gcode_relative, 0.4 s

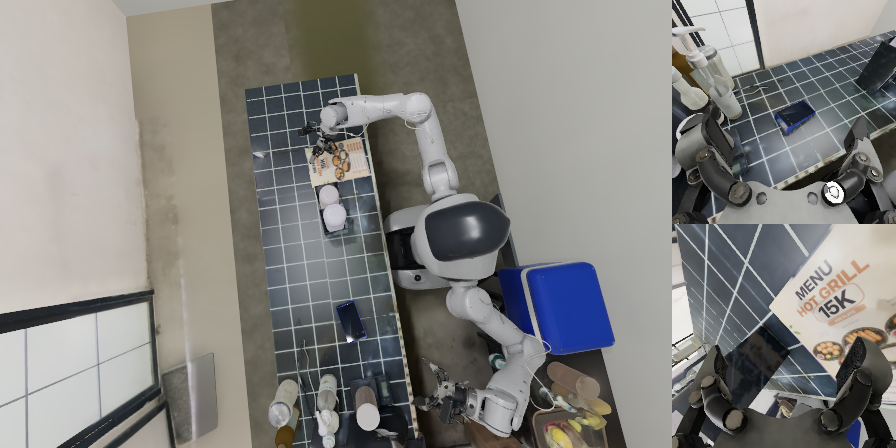R 474 -468 111, 39 37 -84, -63 -55 -54, 121. L 256 439 381, 88 -40 -26, -41 -91 1, 121. Camera 449 17 1332, -1 -13 -99, -99 15 -1

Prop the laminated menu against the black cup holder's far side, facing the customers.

T1 G91 G1 X16.1 Y-20.5 Z-20.9 A-3.9 B9.4 C-16.8 S120.6
